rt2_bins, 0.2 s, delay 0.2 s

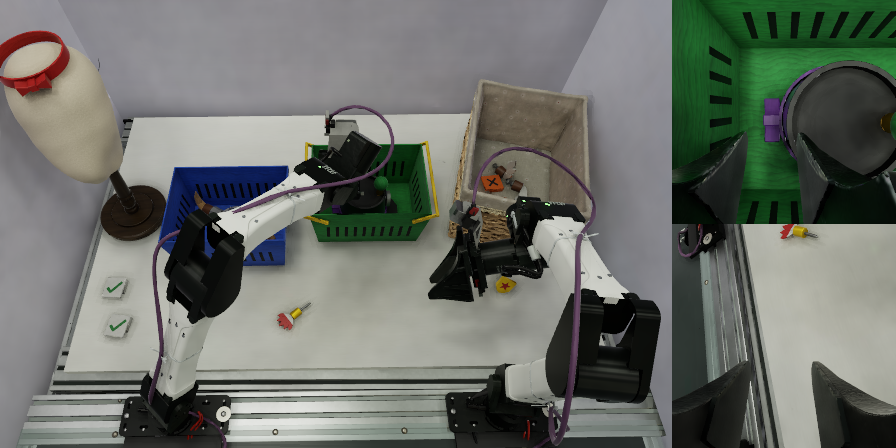R 194 -178 166, 2 93 -35, 85 -20 -49, 43. L 453 -5 122, 76 1 -65, 0 -100 -3, 34. Camera -162 3 941, 53 0 -85, -1 -100 0

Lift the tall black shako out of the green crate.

0 144 130 148 125 113 128 115 130 126 126 126 128 130 166
